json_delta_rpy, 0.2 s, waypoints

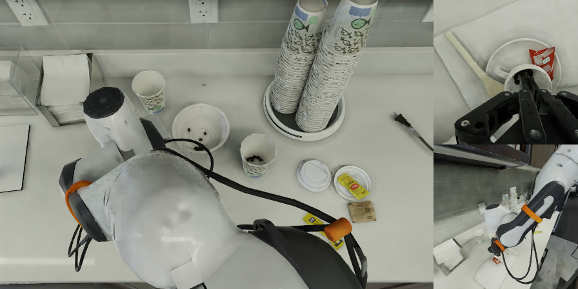R 505 393 60, 1 0 -100, 13 99 0, 7. Camera 204 157 893, 44 7 -89, 14 -99 -1

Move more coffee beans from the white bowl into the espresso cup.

{"arm": {"position": {"x": 0.2, "y": -0.2, "z": 0.2}, "rotation": {"roll": -0.1, "pitch": 0.5, "yaw": -0.1}, "grip": 0.02}}
